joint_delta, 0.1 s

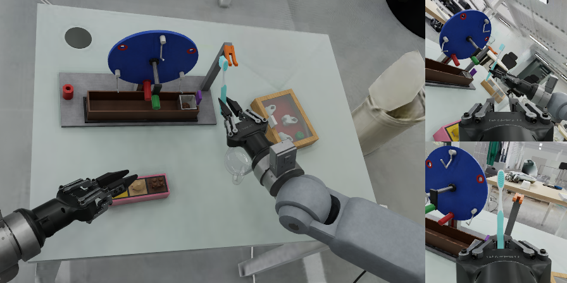R joints -27 41 -45 102 53 -7 35, 608 -135 124, 91 25 -34, 33 -92 21, 12. L joints 52 -23 30 -101 -94 -7 32, 430 81 150, 50 -86 -9, -58 -41 71, 27. Camera 161 195 880, 40 -33 -86, -13 -94 31

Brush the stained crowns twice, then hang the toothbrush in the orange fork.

R444561524458503607593488 L500500500500500500500501
